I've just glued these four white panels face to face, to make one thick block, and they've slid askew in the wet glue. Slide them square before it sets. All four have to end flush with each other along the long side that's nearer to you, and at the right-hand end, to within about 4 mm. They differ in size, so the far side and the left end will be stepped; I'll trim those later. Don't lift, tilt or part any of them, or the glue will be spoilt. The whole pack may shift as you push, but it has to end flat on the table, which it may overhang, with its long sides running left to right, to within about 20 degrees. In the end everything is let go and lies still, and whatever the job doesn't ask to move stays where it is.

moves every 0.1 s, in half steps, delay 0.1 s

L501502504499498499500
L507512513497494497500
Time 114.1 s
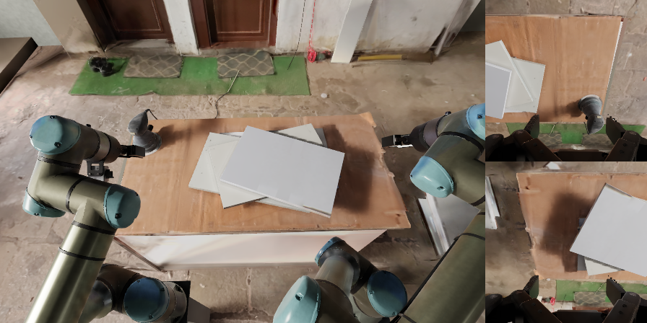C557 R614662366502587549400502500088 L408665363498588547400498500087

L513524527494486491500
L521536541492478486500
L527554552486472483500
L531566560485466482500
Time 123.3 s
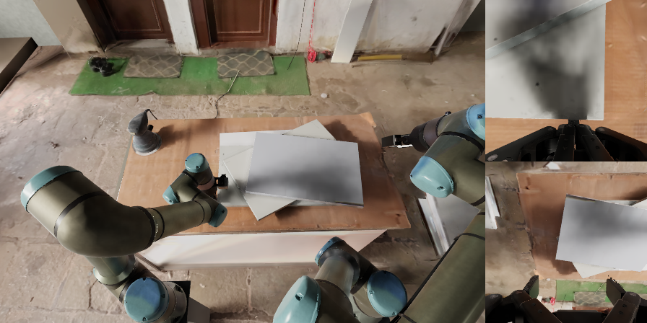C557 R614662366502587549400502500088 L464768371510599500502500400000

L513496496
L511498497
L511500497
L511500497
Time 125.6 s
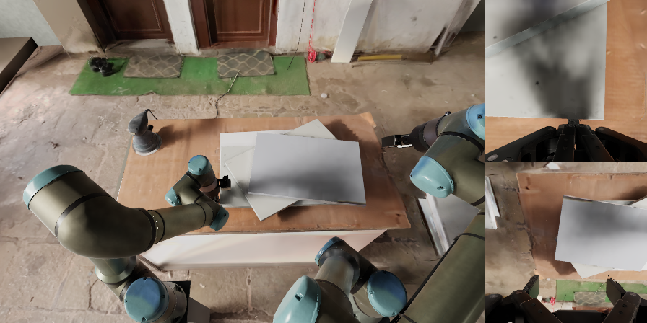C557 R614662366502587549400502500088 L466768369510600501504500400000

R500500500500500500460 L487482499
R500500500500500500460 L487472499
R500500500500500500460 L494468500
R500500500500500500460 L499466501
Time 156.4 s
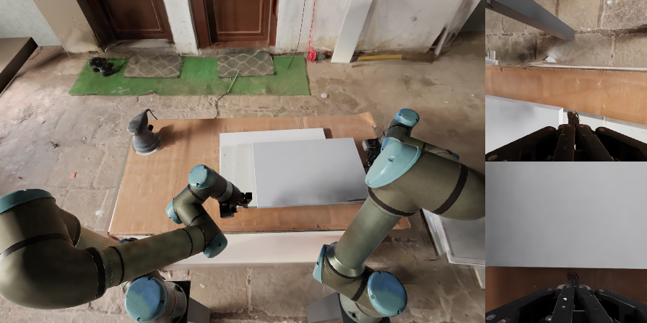C557 R636756406491600500495500600000 L499740353541591510409542499000

R501528499
R500530497
R500534497
R500530500
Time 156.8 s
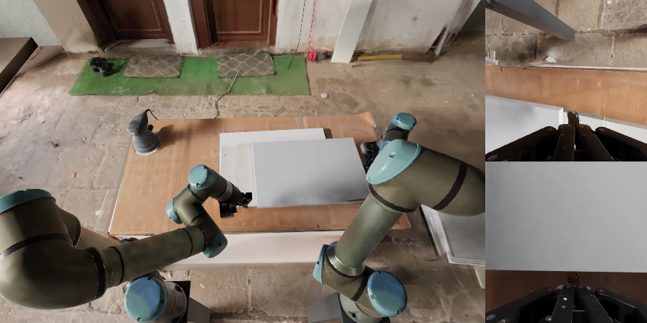C557 R636761406491600500495500600000 L499740353541591510409542499000

R500520500
R499518499
R496520496
R496518499
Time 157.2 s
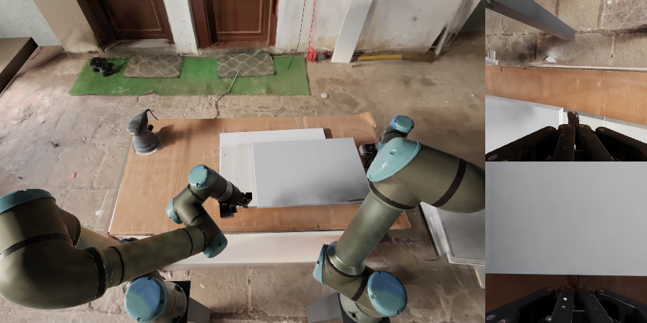C557 R636765406491600500495500600000 L499740353541591510409542499000

R490510499
R487504499
R486504497
R489500497
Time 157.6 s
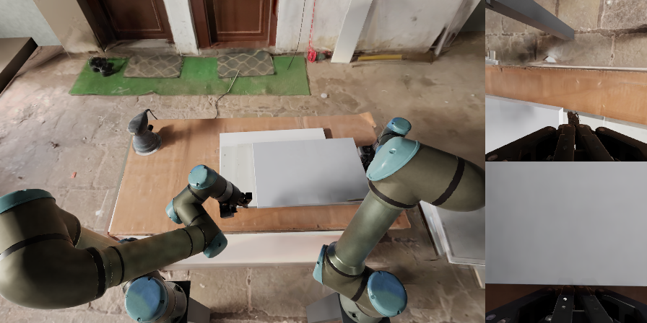C557 R634767406491600499495500600000 L499740353541591510409542499000

R489500497
R489498497
R487500496
R486500497
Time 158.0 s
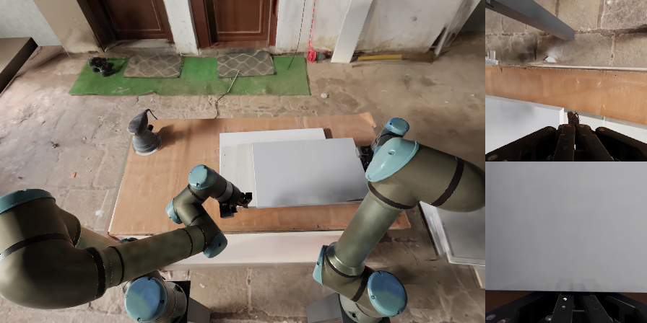C557 R632767405491600499496500600000 L499740353541591510409542499000

R487502496
R489500497
R490500496
R490500499
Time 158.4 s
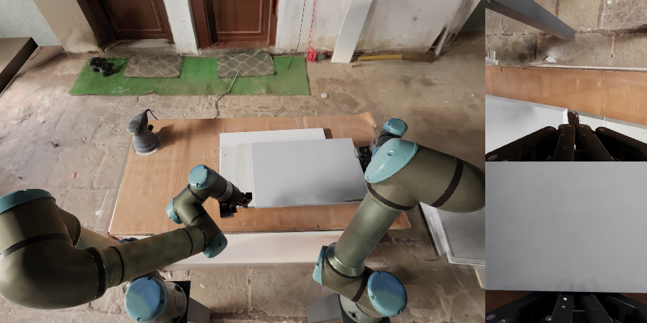C557 R631767405491600499495500600000 L499740353541591510409542499000

R492500497
R492500497
R492500497
R492502497
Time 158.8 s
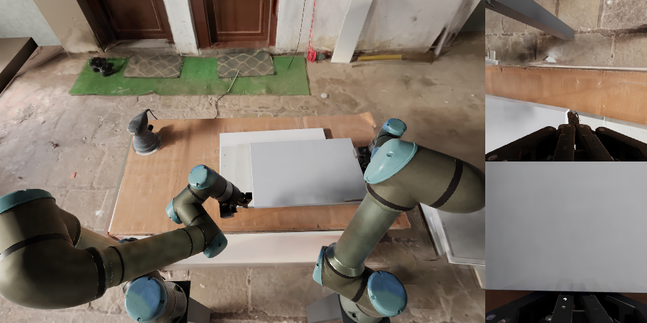C557 R630767404491600499495500600000 L499740353541591510409542499000

R492502497
R492502497
R492500497
R492500497
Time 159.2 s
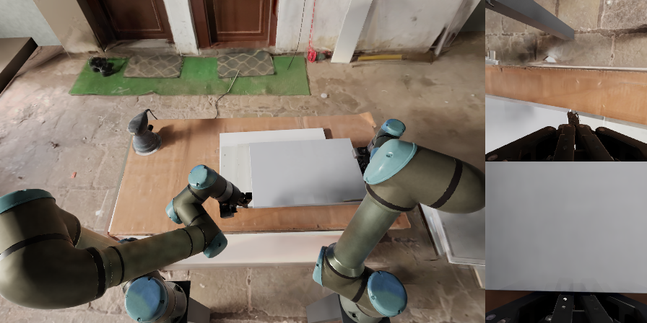C557 R629767404491600499496500600000 L499740353541591510409542499000

R492500497
R493500499
R494500500
R496500499
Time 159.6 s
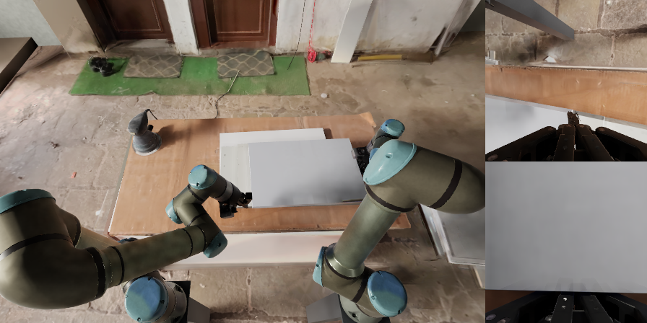C557 R628767404491600499495500600000 L499740353541591510409542499000

R496500499
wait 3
R492500500
R484500499
R480500500
R479500499
R477502500
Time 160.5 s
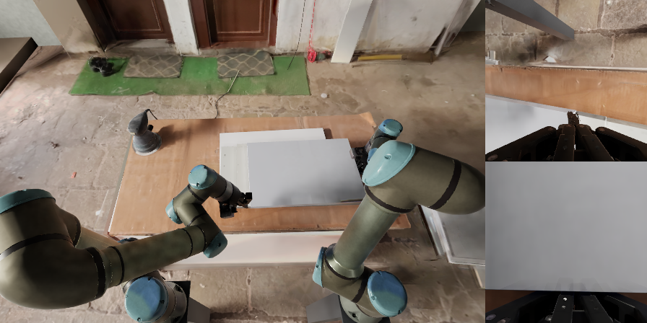C557 R626767404491600499496500600000 L499740353541591510409542499000

R476504498
R476506498
R476506498
R476504498
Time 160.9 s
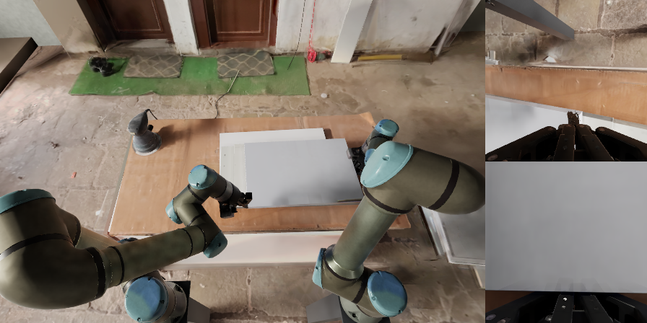C557 R623767404491600500496500600000 L499740353541591510409542499000

R475502497
R466504497
R477502497
R476502498
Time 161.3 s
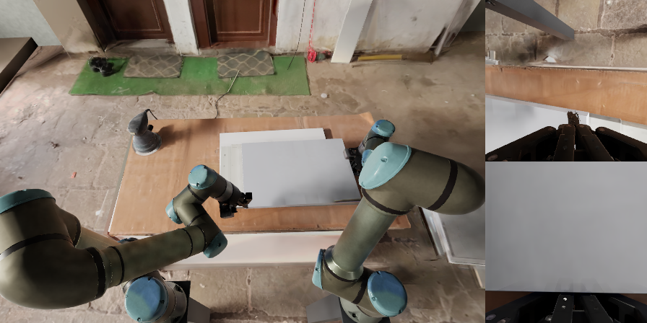C557 R619767404491600500496500600000 L499740353541591510409542499000

R473502498
R465504498
R477502497
R477502497
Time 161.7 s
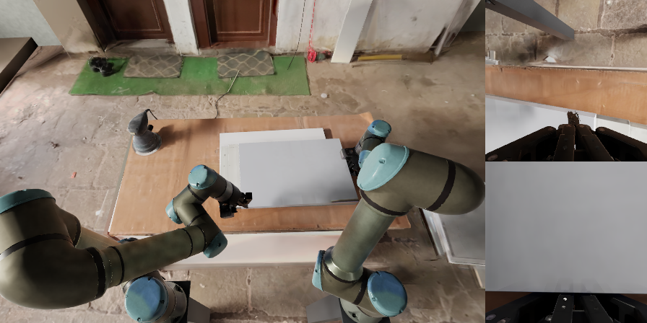C557 R616767403491600500496500600000 L499740353541591510409542499000

R477502497
R477502500
R476502498
R476500498
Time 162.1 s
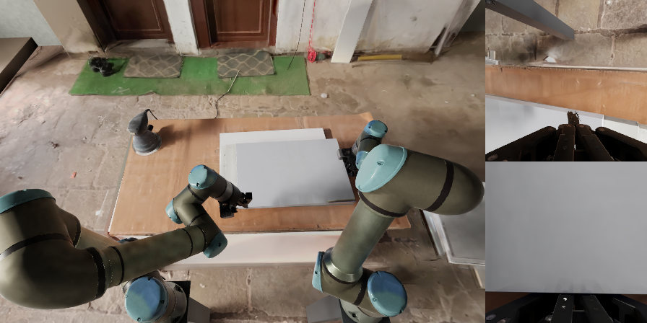C557 R613768403491600499496500600000 L499740353541591510409542499000

R477502497
R479502499
R482504499
R482504499
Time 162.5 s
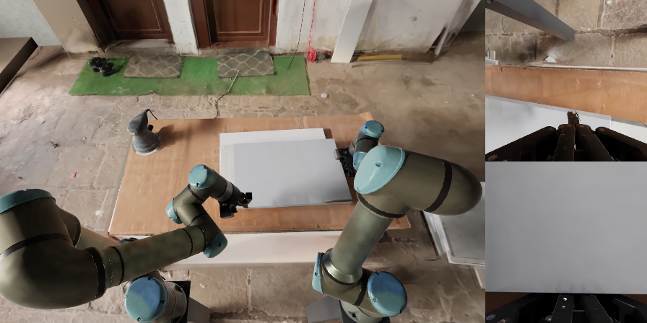C557 R609768403491600500496500600000 L499740353541591510409542499000

R484504499
R483502497
R483502497
R479502499
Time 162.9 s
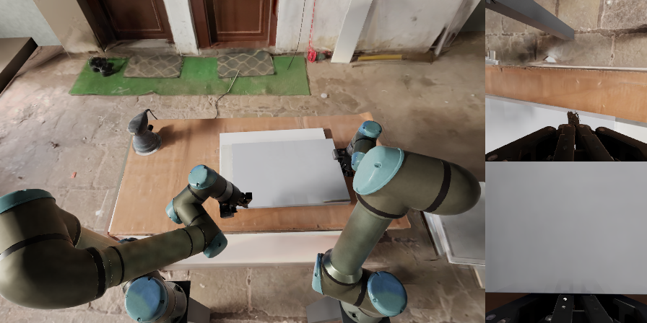C557 R608768403491600500496500600000 L499740353541591510409542499000

R482502499
R482500499
R475502500
R472504500
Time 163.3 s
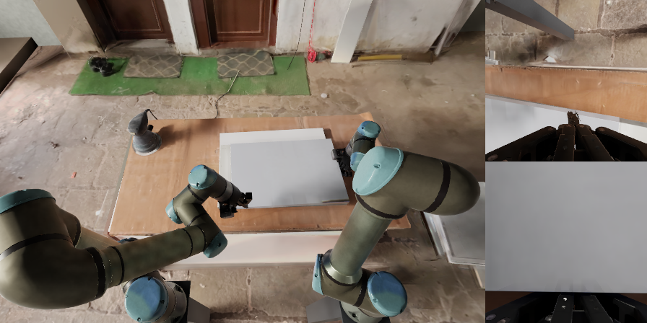C557 R606768403491600499496500600000 L499740353541591510409542499000

R477504497
R473504498
R486504497
R486496500
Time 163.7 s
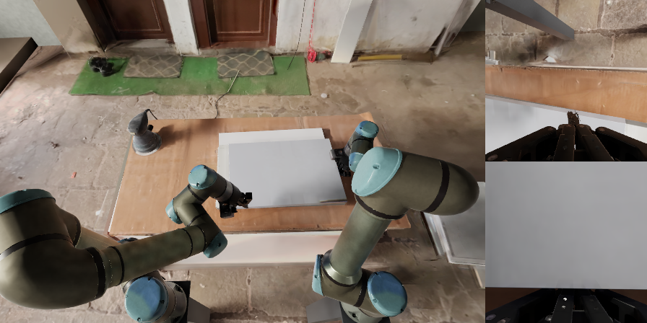C557 R605768403492600500496500600000 L499740353541591510409542499000

R504484499
R503454500
R507426501
R507404501
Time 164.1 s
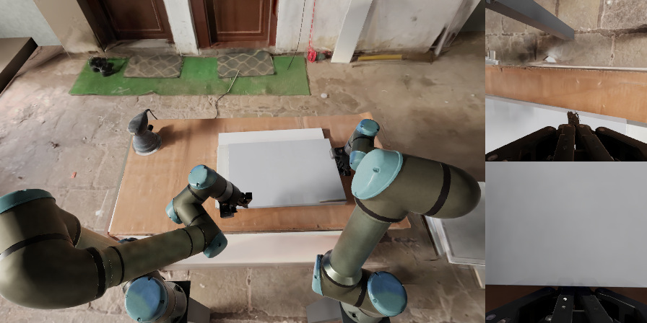C557 R604763403491600499495501600000 L499740353541591510409542499000

R507398501
R507402501
R507410501
R506448500
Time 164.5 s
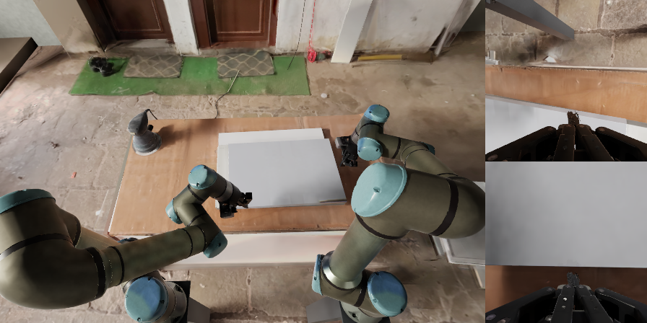C557 R605746403491600499495500600000 L499740353541591510409542499000

R504480501
R501504501
R501504501
R500500500
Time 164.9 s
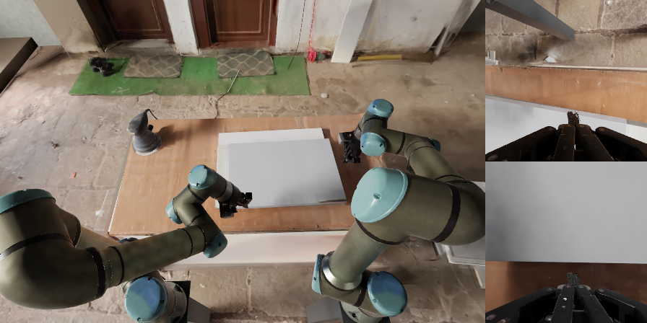C557 R606741403491600499495500600000 L499740353541591510409542499000

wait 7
R499500499
R499498493501492499500
R497496483503484500500
R494494475504476499500
R493494467504470499500
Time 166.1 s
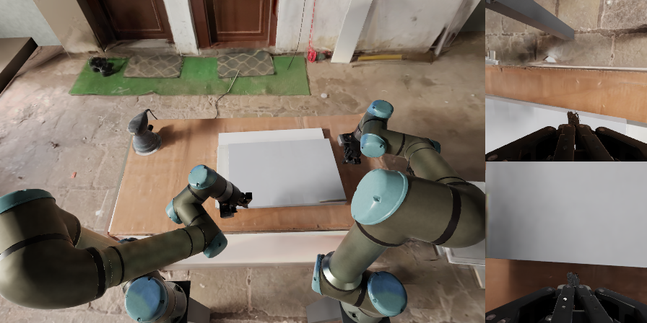C557 R605741401491600500489499599000 L499740353541591510409542499000

R492492460506462497500
R489492452508456497500
R489494446508452497500
R487496442507448496500
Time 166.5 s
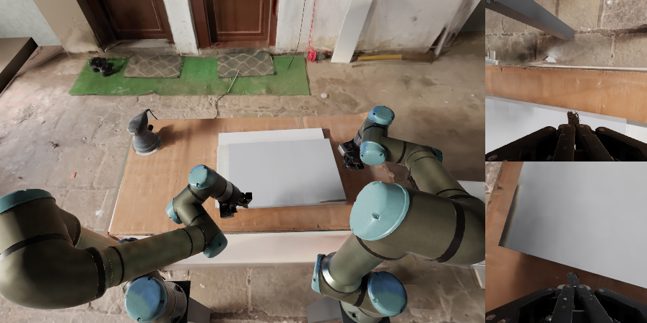C557 R604740394492600501465496594000 L499740353541591510409542499000

R488496439507444496500
R486498438509442494500
R485502436509442494500
R483504435507442493500
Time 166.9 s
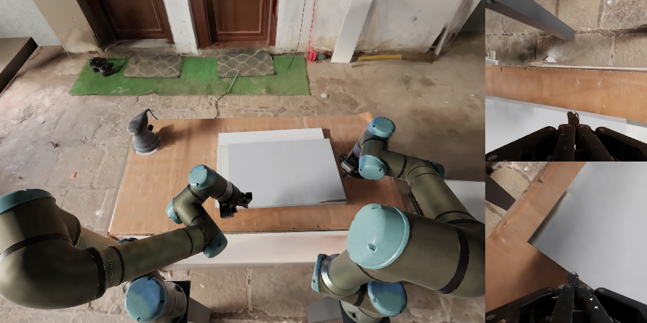C557 R601739382494600504434493575000 L499740353541591510409542499000

R485506433507440493500
R486508435507440493500
R486512438507442493500
R486514443506446492500
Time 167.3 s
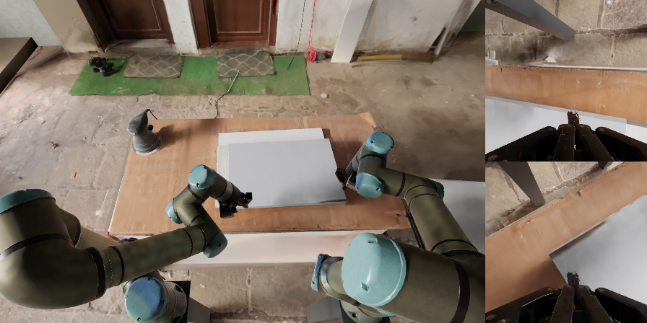C557 R598741370496600506411494545000 L499740353541591510409542499000

R486516446504450493500
R487516450504454493500
R490514456503458494500
R492512463503464494500
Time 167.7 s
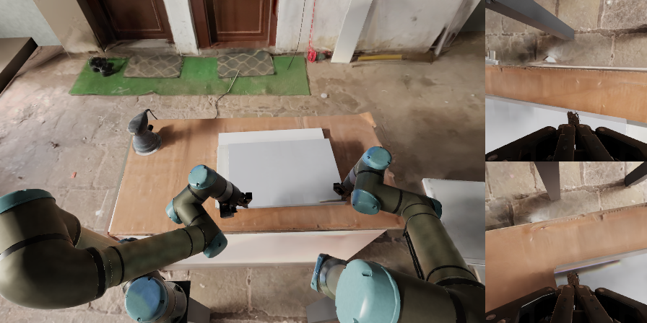C557 R595743361498600508401497515000 L499740353541591510409542499000

R493510470503472494500
R494510477503478497500
R497506486501486499500
R500502494
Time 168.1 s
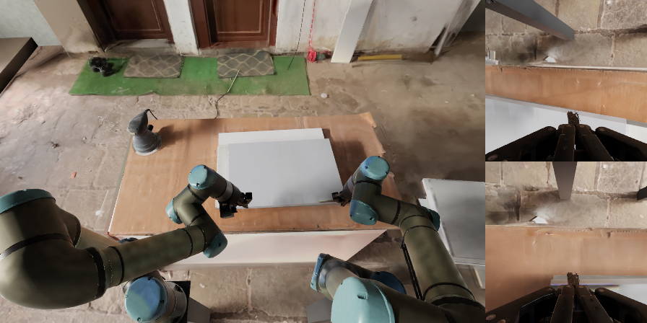C557 R594745356499600509400500497000 L499740353541591510409542499000

hold
hold
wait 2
R499510499 L493506499
R499518499 L484514496
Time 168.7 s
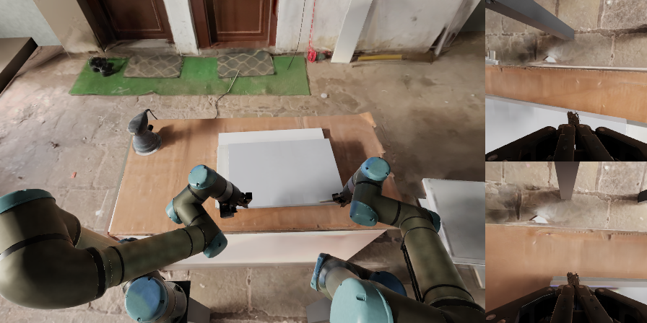C557 R594745355499600510400500495000 L499740353541591510409542499000

R500524500 L477520491499498499500
R500524500 L477522491
R500526500 L477522491499496499500
R500524500 L479522493
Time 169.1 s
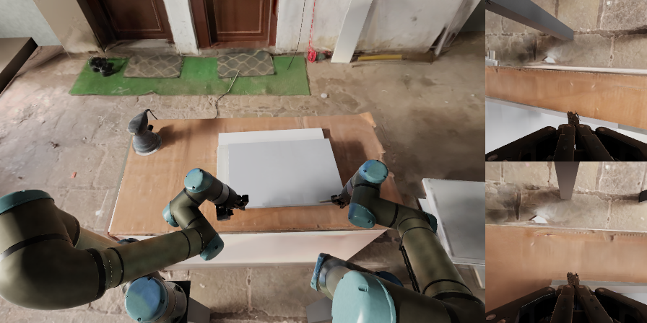C557 R594749355499600510400500495000 L495743351542590510409542498000

R500524500 L480524494
R500522500 L484526496
R500524500 L492530497
R500524500 L496532499
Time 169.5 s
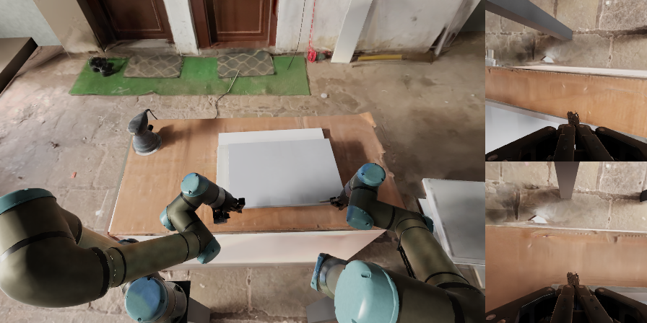C557 R594754355499600510400500495000 L492747350542590511409542497000

R500524500 L499534501
R500522500 L499534501
R500522500 L499534501
R500524500 L497534500
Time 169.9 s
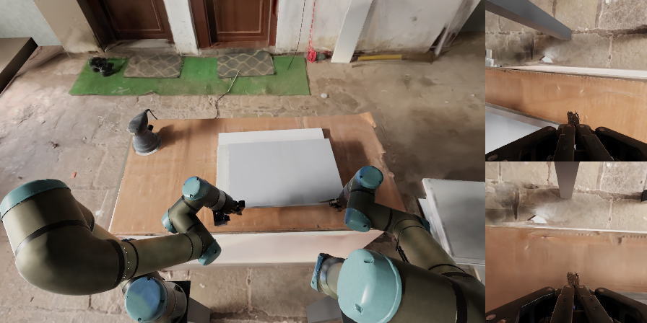C557 R594758355499600510400500495000 L492753350542590511409542497000

R500524500 L497534500
R500522500 L497530500
R500520500 L499530501
R500522500 L499532501
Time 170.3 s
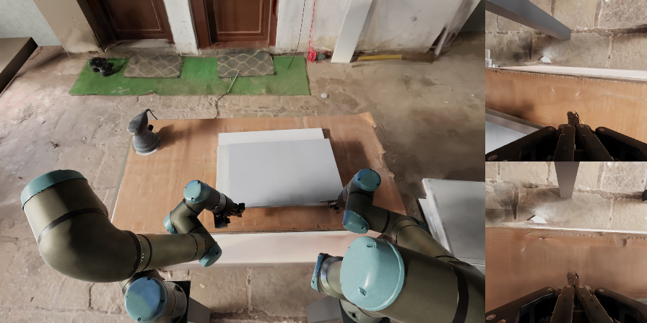C557 R594762355499600510400500495000 L492759350542590511409542497000

R500524500 L500534500
R500522500 L499532499
R500518503 L499528501
R500516506 L497526506
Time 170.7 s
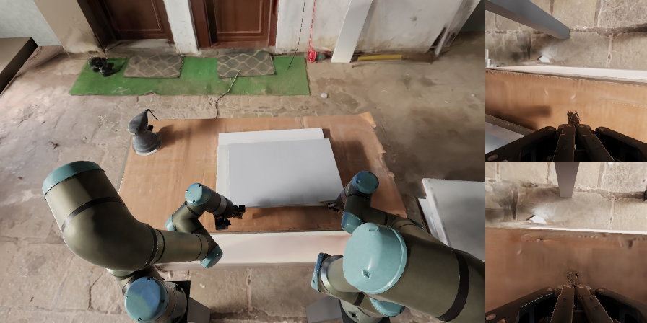C557 R594766355499600510400500495000 L492764351542590511409542497000

R499510513 L497516514
R499506518 L499508521
R499500521 L501500521
R500500520 L500502517
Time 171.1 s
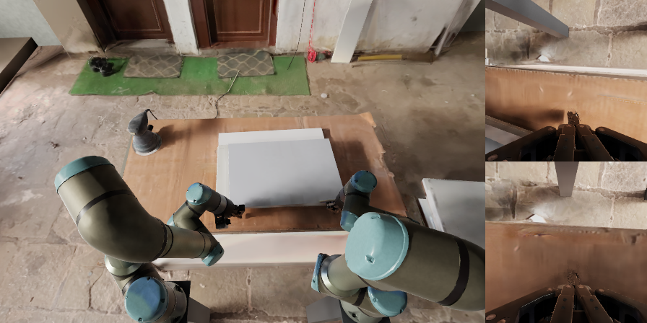C557 R594768357499600509400499495000 L492767353542590511409542497000

R500500517 L500500517
R499500518 L499500518
R500498520 L499500518
R499498521 L497502517
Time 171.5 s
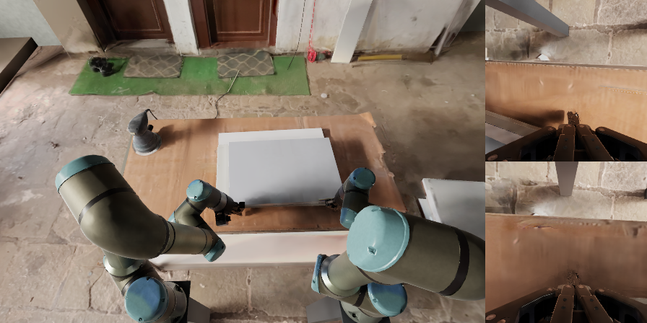C557 R594768360499600509400500495000 L492767356542590511409542497000

R500498520 L499502518
R500498523 L499500521
R500498525 L498500524
R500498525 L499500521
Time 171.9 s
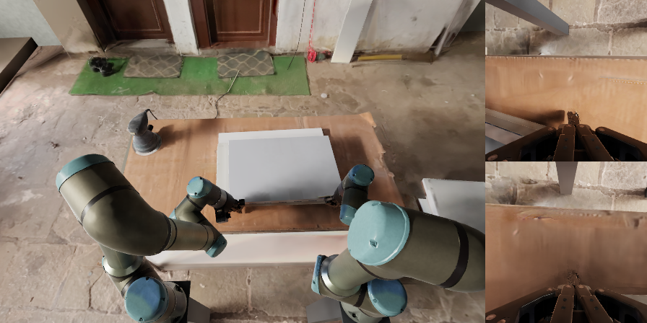C557 R594768363499600509400500495000 L492767359542590510409542497000

R500500500 L500500500
R500500500 L500500500
R500500486 L501500487
hold
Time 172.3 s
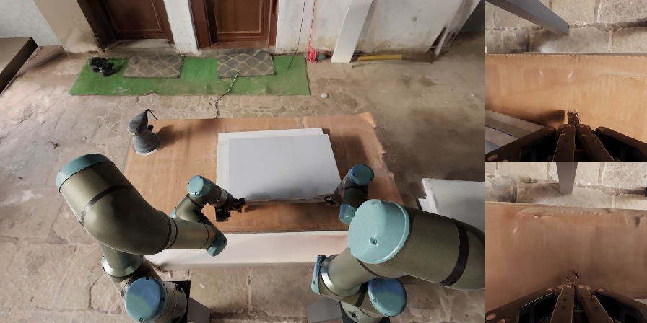C557 R594768363499600509400500495000 L492767360542590511409542497000

L499500493
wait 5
R500498506 L500500503
R500498511 L500500506
R500498514 L501500510
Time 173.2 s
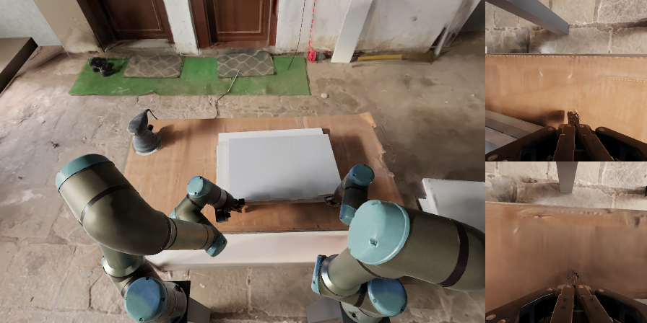C557 R594768364499600510400500495000 L492767359542590511409542497000

R499500513 L503502511
R499500513 L501504513
R499500516 L501504513
R500498520 L500502517
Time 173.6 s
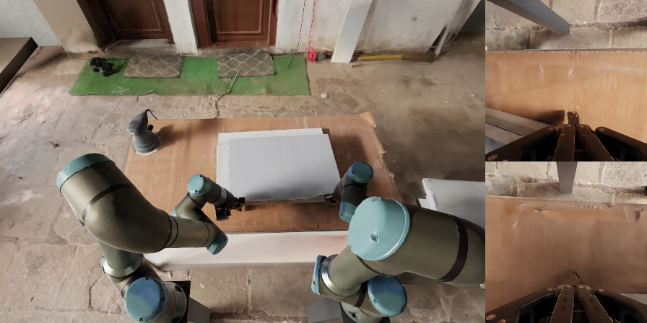C557 R594768366499600509400500495000 L492767361542590510409542497000

R500498520 L500502520
R500500523 L500502523
R499500521 L501502521
R499500521 L501500521
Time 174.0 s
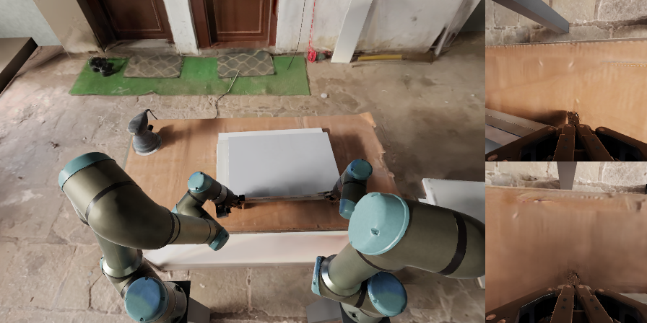C557 R594768369499600509400500495000 L492768364542590510409542497000

R500498520 L500500520
R501498521 L499500521
R500498520 L499500521
R500500531 L500500523
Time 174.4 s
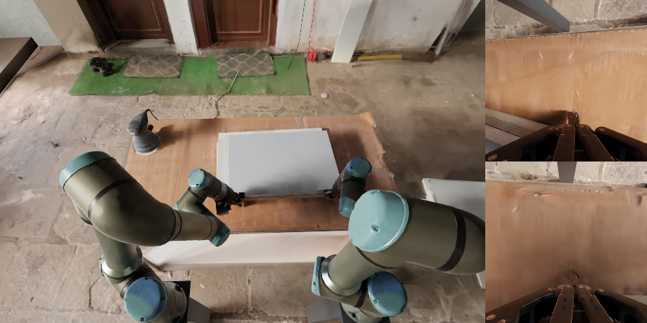C557 R594768371499600509400500495000 L492768367542590510409542497000

R498500527 L501500521
R497504537 L500498523
R498502530 L499500521
R497506540 L500500523
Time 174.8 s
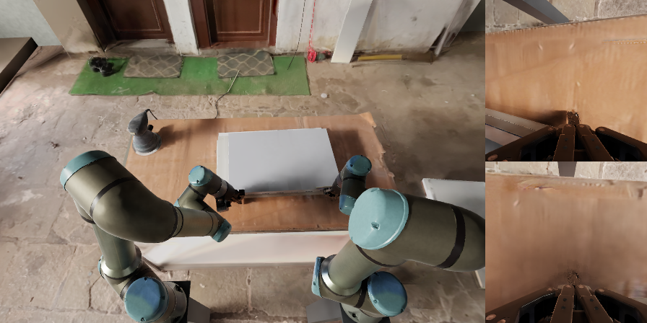C557 R594768374499600509400500495000 L492767370542590510409542497000

R500500520 L501504521
R500500520 L501502521
R499500521 L501502521
R499500518 L500500520
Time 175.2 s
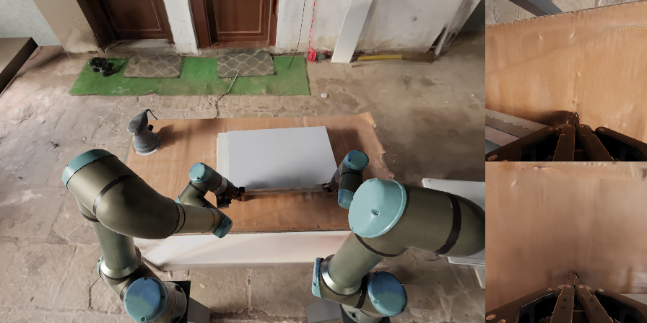C557 R594768378499600509400500495000 L492768373542590510409542497000

R499502516 L500502517
R500502514 L499502516
R500500514 L501502516
R500498514 L500502517
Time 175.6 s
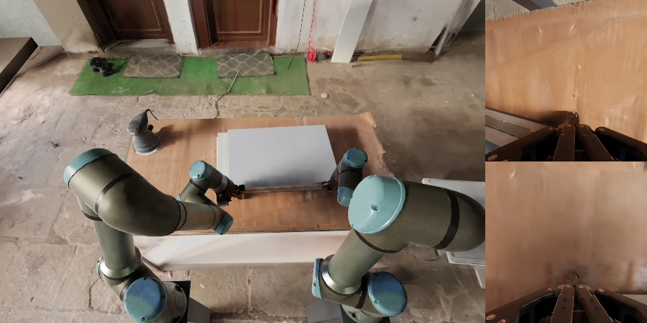C557 R593768381499600509400500495000 L492768376542590510409542497000

R500498514 L501500516
R499500513 L499500516
R499500516 L499500516
R499500513 L500500511
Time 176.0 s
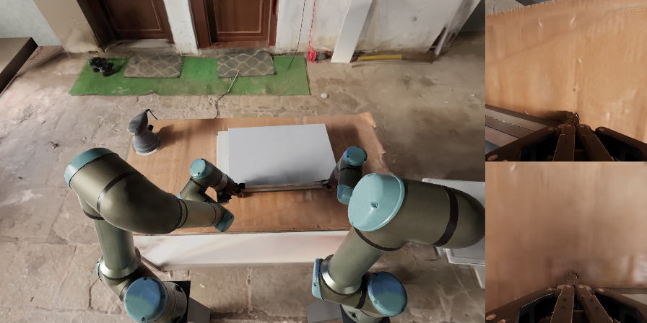C557 R594768382499600509400500495000 L492768378542590510409542497000

R497502514 L500500508
R499488496 L500488497
R500478489 L500478489
R500440486 L501438487
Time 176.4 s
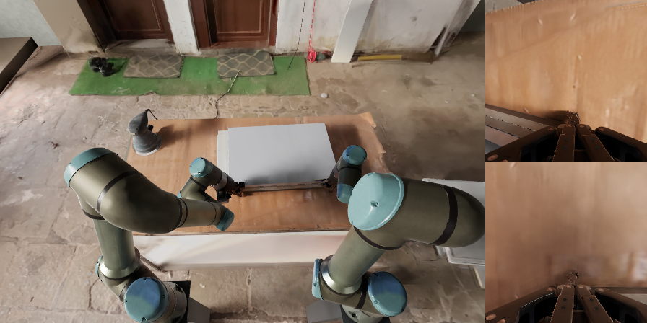C557 R593767383499600510400500495000 L492767378542590510409542497000

R501412490 L503412489
R507390501499506501540 L499388499501498501540
R513394507499510504540 L493392504504498501540
R528410523497522511540 L479404521508496503540
